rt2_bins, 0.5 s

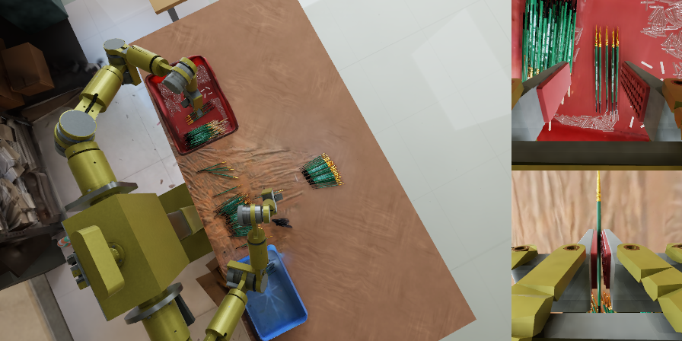R 483 -72 91, 17 10 -98, -22 -96 -14, 4. L 350 434 124, -20 -2 -98, -11 99 0, 48. Camera 426 -26 1287, 4 7 -100, 89 -46 0

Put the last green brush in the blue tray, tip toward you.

0 114 110 135 140 146 99 255 128 128 128 128 128 128 98
